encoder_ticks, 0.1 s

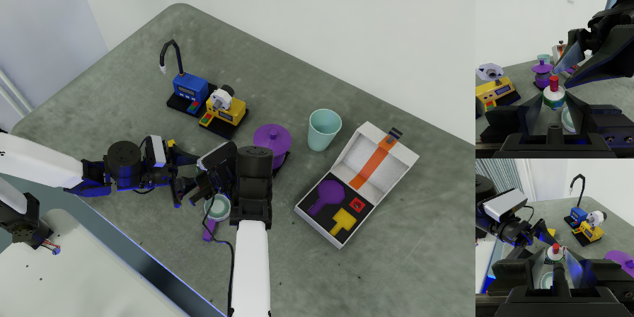R joints 33 94 67 -11 -34 -25, 332 23 171, 22 82 -53, 96 -27 -1, 36. L joints -39 88 29 45 -1 1, 335 41 127, 76 -59 -27, -61 -79 0, 44. Camera 80 -241 821, 40 29 -87, 59 -81 0
2429,3123,2807,1926,1656,1760,36,1608,3048,2376,2561,2039,2061,44

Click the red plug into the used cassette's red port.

2442,3147,2811,1959,1673,1783,35,1608,3048,2376,2561,2039,2061,31
